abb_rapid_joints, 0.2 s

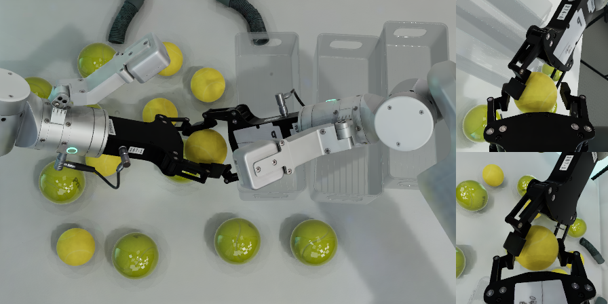R joints 64 24 -60 -62 18 -15 65, 518 26 165, 1 86 -52, 82 29 49, 54. L joints -69 35 68 -64 -58 44 -60, 513 34 169, 0 -86 -52, -82 -29 49, 66. Camera 304 -2 867, 28 1 -96, -1 -100 -1
T_ROB_R: MoveAbsJ [64.0,24.3,-60.5,-62.5,18.2,-14.9,64.7], vmax, fine, tool0;
T_ROB_R: g_MoveTo 53.7;
T_ROB_L: MoveAbsJ [-68.9,34.6,68.4,-63.8,-58.0,44.0,-60.3], vmax, fine, tool0;
T_ROB_L: g_MoveTo 66.5;

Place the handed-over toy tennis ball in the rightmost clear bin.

T_ROB_R: MoveAbsJ [64.4,25.5,-60.3,-62.4,18.4,-14.7,65.2], vmax, fine, tool0;
T_ROB_R: g_MoveTo 38.6;
T_ROB_L: MoveAbsJ [-70.9,36.5,71.0,-64.6,-59.8,43.5,-60.7], vmax, fine, tool0;
T_ROB_L: g_MoveTo 69.5;
